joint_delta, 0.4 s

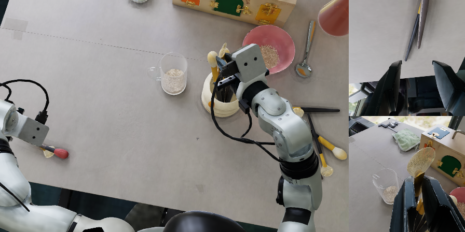R joints -74 -20 14 3 46 71 0, 401 34 233, 65 65 -40, 70 -71 -3, 8. L joints -46 98 -65 43 7 -36 -57, 176 469 75, -1 26 -97, -100 8 4, 39. Camera 91 54 908, 24 6 -97, 25 -97 0

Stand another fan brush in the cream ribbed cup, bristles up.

R500499500500500500500492 L507501492516506497498499
